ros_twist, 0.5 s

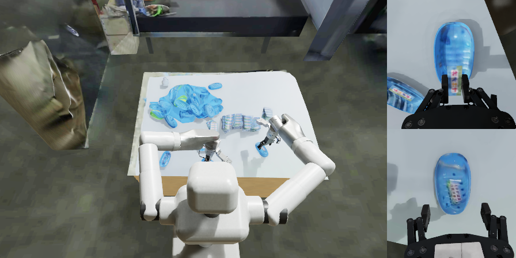R 466 -367 69, 1 1 -100, 41 -91 0, 69. L 358 -9 69, 1 0 -100, -87 49 -1, 17. Camera -152 45 1298, 51 3 -86, 3 -100 -2

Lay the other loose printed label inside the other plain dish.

right_twist: {linear: {x: -0.007, y: 0.000, z: -0.067}, angular: {x: 0.00, y: 0.01, z: 0.00}}
right_gripper: {position: 0.070}
left_twist: {linear: {x: -0.008, y: -0.013, z: -0.059}, angular: {x: 0.00, y: 0.00, z: 0.00}}
left_gripper: {position: 0.012}
